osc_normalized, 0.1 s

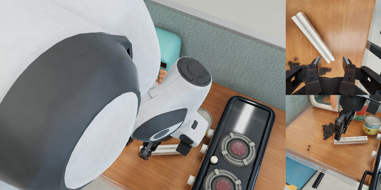R 311 -19 63, -13 19 -97, -99 -2 13, 45. Camera 10 -169 851, 46 26 -85, 49 -87 0

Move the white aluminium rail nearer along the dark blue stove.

[0.023, -0.031, -0.006, 0.036, -0.014, 0.102, -0.06]
